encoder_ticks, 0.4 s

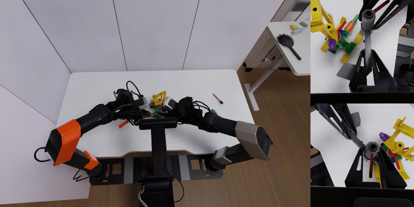R joints 56 81 -58 5 0 -4, 212 -27 205, 47 73 -50, 85 -53 2, 24. L joints -48 86 -68 22 -21 20, 202 29 192, 17 -76 -62, -97 -23 2, 10. Camera -144 24 921, 49 -3 -87, -5 -100 1
2680,2969,1385,2104,2052,2008,24,1500,3025,1271,2298,1808,2280,10

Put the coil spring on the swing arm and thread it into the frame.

2682,2956,1385,2117,2050,2009,35,1500,3025,1270,2297,1808,2280,0
